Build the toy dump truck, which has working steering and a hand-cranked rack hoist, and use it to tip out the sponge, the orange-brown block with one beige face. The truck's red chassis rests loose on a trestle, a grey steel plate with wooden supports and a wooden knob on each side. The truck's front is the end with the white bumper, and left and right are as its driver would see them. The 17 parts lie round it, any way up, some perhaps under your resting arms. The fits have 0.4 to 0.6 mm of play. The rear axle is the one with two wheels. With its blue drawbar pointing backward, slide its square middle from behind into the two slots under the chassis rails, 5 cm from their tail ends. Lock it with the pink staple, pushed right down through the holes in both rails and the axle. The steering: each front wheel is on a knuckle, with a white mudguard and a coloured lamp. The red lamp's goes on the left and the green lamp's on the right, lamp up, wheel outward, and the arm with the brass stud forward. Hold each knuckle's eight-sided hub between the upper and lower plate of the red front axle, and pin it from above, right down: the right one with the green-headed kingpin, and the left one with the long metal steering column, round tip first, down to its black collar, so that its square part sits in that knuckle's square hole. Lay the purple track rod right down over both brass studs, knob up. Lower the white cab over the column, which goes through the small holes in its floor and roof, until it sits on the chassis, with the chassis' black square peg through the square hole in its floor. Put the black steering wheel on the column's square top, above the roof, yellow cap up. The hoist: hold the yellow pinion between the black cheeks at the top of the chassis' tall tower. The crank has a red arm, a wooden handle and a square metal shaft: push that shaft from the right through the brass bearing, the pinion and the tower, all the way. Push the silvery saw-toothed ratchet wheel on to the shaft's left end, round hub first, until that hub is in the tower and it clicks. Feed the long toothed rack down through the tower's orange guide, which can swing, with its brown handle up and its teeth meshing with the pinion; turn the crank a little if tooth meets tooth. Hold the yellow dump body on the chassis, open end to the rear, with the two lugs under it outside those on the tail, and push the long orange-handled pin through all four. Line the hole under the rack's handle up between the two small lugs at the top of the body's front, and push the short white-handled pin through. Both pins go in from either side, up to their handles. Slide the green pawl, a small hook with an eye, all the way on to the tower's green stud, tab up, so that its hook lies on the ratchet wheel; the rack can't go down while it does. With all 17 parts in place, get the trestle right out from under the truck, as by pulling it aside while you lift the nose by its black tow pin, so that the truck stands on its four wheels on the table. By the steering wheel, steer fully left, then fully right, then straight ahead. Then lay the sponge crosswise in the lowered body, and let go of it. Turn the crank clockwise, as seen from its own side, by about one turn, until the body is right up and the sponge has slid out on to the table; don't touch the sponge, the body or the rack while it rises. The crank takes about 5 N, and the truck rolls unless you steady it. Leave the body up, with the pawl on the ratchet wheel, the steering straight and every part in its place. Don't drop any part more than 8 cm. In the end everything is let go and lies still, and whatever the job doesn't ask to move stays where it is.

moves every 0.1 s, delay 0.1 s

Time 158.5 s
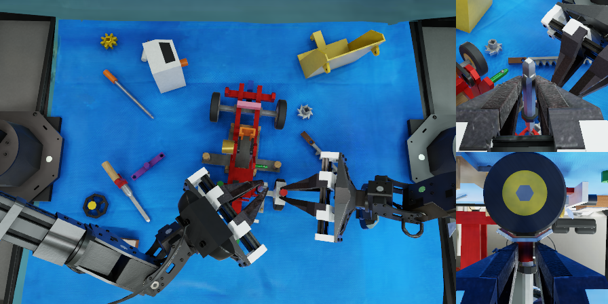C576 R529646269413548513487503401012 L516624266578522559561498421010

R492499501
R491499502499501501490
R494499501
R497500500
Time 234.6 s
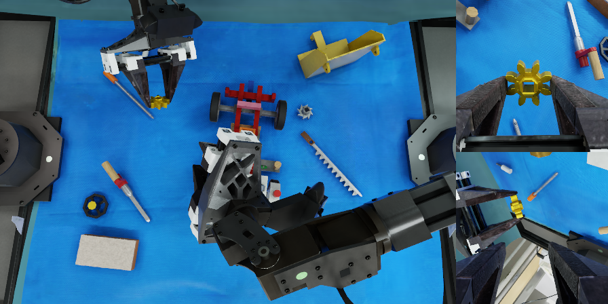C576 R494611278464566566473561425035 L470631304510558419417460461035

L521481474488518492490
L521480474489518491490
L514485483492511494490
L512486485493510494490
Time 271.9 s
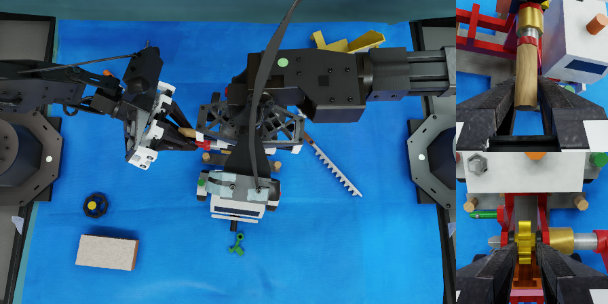C576 R511628282500599489401501512016 L487632286585545473490463408013

L508500499
L508500499
L507500499
L508500499
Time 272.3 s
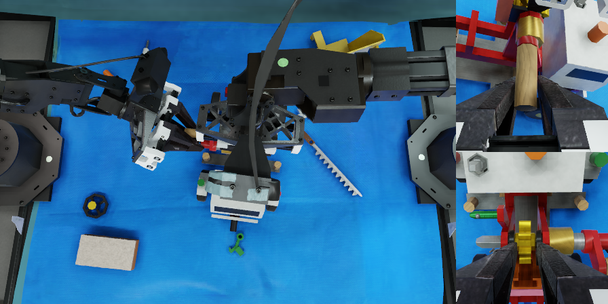C576 R511628282500599489401501512016 L490632285585545473490463408013

L508500499
L508500499
L505500499
L502500499
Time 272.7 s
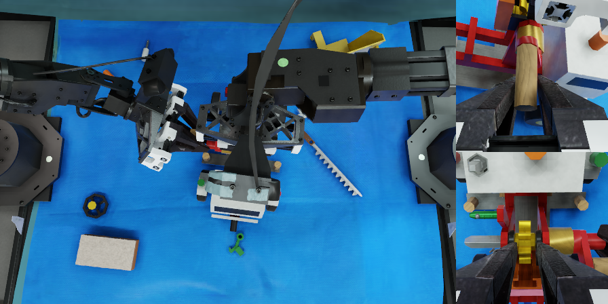C576 R511628282500599489401501512016 L492632285585545473490463408013

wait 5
R500491501 L500500500
R500481502 L500500501
R503468506502499504500
R506460511504498508500
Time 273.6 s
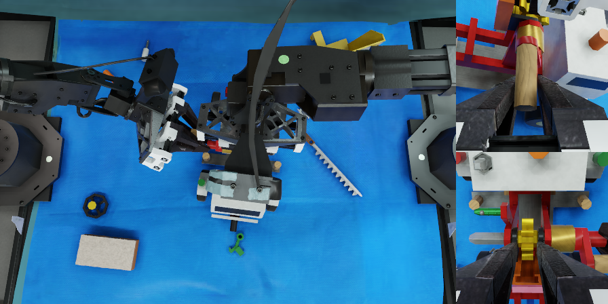C576 R512625283501599489401502512016 L492632285585545473490463408013

R507463510505498508500
R517477515508495508500
R527489519511492509500
R522495516509493507500
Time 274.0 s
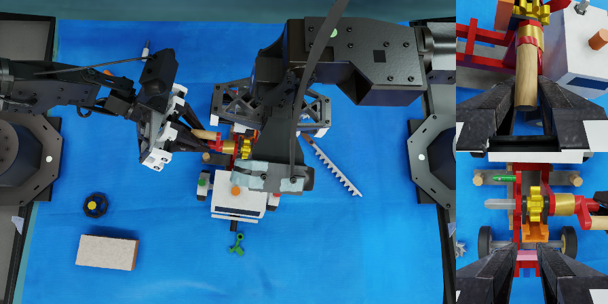C576 R516615287492600495401492507016 L492632285585545473490463408013

R522505516509493505513
R525515518511491503513
R525516519511491503507
R526518520511491502518
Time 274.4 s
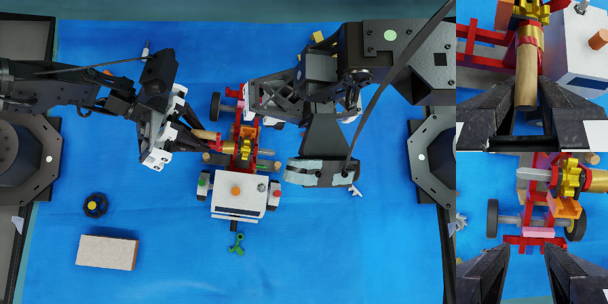C576 R525617293485599506401485495028 L492632285585545473490463408013

R527521520511490501518
R525520519510490501510
R524523518510490499515
R524527518510490498515
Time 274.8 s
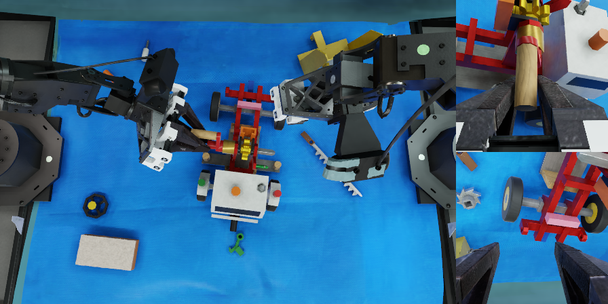C576 R535623299481597515403484481048 L492632285585545473490463408013

R524530517510490497508
R522534516508491495500
R519534514506492493500
R516532512505494492500
